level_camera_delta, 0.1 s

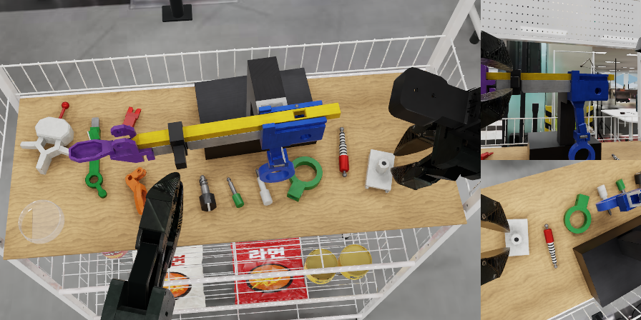R 223 702 332, -29 93 23, 26 -16 95, 20. L -74 570 238, 19 -4 98, 1 100 4, 24. Camera 774, 0 90 43, 100 0 0

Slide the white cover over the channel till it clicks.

R497500500500500500501 L500500500500500500501
